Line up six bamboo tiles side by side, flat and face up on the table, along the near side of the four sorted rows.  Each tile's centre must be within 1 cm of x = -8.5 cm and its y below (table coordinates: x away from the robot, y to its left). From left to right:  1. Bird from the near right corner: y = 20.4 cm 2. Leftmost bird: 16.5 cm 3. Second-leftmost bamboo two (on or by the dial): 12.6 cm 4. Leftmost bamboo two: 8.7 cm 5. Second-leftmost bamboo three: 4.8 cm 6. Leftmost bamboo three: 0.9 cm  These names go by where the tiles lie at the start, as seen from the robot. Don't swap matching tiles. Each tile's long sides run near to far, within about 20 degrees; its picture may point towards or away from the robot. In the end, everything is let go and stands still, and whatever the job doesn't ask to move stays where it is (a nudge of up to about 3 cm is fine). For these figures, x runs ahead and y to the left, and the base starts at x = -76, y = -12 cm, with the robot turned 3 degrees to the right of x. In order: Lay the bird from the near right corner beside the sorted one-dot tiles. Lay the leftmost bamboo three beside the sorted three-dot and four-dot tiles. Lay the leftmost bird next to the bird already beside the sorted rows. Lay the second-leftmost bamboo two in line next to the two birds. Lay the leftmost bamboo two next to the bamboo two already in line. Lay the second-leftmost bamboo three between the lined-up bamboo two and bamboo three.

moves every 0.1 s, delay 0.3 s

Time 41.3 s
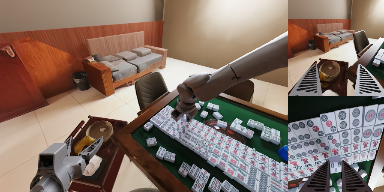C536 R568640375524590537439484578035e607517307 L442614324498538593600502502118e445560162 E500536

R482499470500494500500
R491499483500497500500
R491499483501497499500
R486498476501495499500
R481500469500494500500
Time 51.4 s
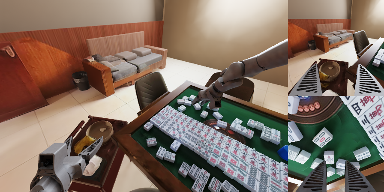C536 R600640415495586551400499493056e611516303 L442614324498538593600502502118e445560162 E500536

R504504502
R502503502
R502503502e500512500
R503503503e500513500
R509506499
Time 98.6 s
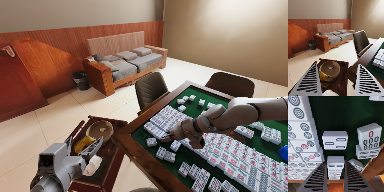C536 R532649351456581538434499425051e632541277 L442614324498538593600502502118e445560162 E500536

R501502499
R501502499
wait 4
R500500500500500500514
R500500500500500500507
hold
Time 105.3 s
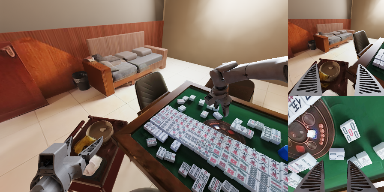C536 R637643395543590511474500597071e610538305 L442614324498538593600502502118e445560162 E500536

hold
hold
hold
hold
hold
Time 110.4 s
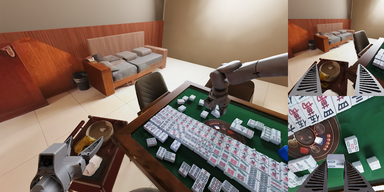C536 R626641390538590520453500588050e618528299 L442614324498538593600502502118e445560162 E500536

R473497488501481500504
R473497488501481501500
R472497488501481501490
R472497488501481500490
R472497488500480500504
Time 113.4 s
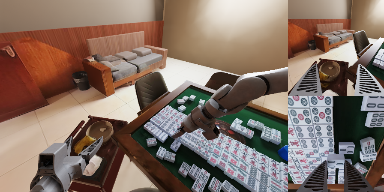C536 R547641349469591528432499427050e630520282 L442614324498538593600502502118e445560162 E500536

R491500498
R493500499500499501504
R492500499
R492500499501500501490
R492500499
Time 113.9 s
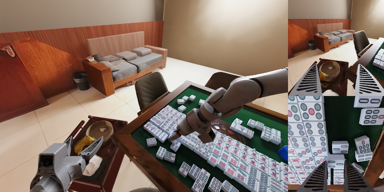C536 R543643347469591528432500426050e628520285 L442614324498538593600502502118e445560162 E500536

R492500498500500501504
R492500498
R494499500500500500490
R496499501
R497499501501499501504e501503498
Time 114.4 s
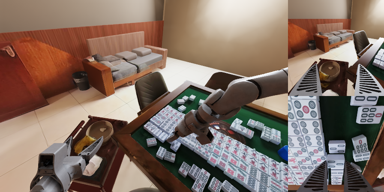C536 R541643345469591528432500426050e627520286 L442614324498538593600502502118e445560162 E500536

R498499502e502504497
R498498502501500501490
R499499501
R499499501501500500504
hold
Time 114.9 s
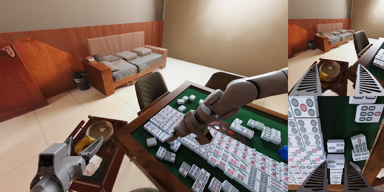C536 R539643345468591528432499426050e627521286 L442614324498538593600502502118e445560162 E500536

R499499500500500500490
hold
R500500500500500500504
hold
R500500500500500500490
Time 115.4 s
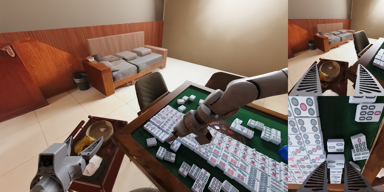C536 R539643345468590529433500426050e627521286 L442614324498538593600502502118e445560162 E500536

R499501500
R498501500
R497503500500500500504
R496505500
R497508500500501500490
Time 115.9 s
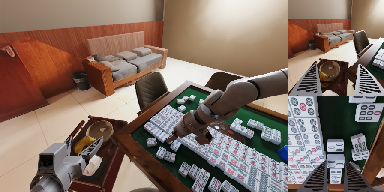C536 R539643345468590529433500426050e627521286 L442614324498538593600502502118e445560162 E500536

R498509500
R499509500499500500504
R499508500
R499506501500500500490
R499506501
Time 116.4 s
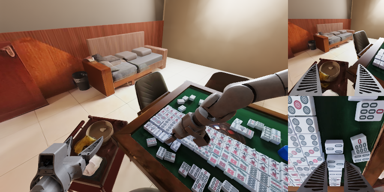C536 R538646345469591529432500426050e626522288 L442614324498538593600502502118e445560162 E500536

R500505503501500500504
R500505503
R500504503500500500490
R501503503
R500501502500500500504
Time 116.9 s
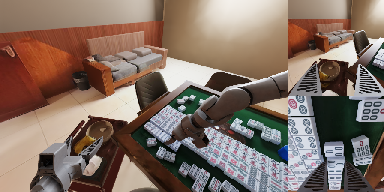C536 R538650345469591528432499427050e625524289 L442614324498538593600502502118e445560162 E500536

hold
R499500501501500500490
hold
R499500500500500501504
hold
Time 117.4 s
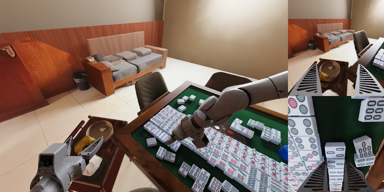C536 R539651346469591528432500427050e625524290 L442614324498538593600502502118e445560162 E500536

R500500501500500500490
hold
R500500500500500500504
hold
R500500500500500500490
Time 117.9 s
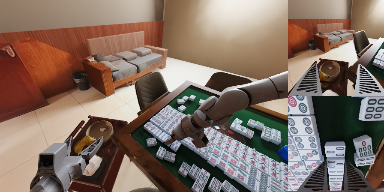C536 R538650346468591528432499427050e625524290 L442614324498538593600502502118e445560162 E500536

R500500500500500500514
R500500500500500500508
hold
hold
hold
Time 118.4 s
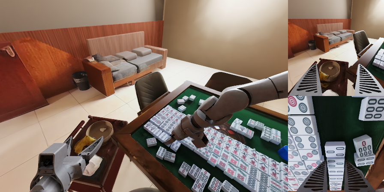C536 R538650346468591528432499427056e625524290 L442614324498538593600502502118e445560162 E500536

hold
R500496500
R500493500
R501483499
R502475498
R513466500500500500512
R524461501500500500512
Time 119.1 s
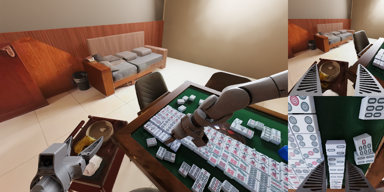C536 R538648347468590529432500427058e626523288 L442614324498538593600502502118e445560162 E500536

R526465504501500500507
R523471505e513501473
R513484502e507504484
R504493501
R500498500
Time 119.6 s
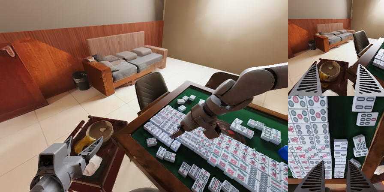C536 R547633346468591528432499426069e631518279 L442614324498538593600502502118e445560162 E500536

hold
hold
hold
hold
hold
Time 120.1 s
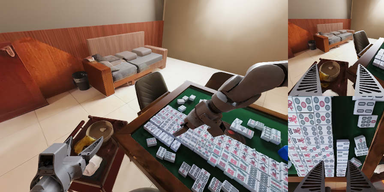C536 R549631347468590529432500427069e633519275 L442614324498538593600502502118e445560162 E500536

hold
hold
hold
hold
hold
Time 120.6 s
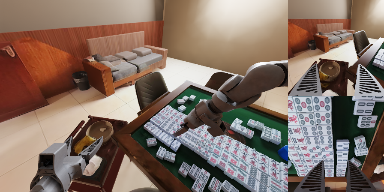C536 R549631347468590529432500427069e633519275 L442614324498538593600502502118e445560162 E500536

hold
hold
hold
hold
hold
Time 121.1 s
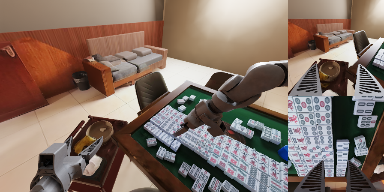C536 R549631347468590529432500427069e633519275 L442614324498538593600502502118e445560162 E500536

done
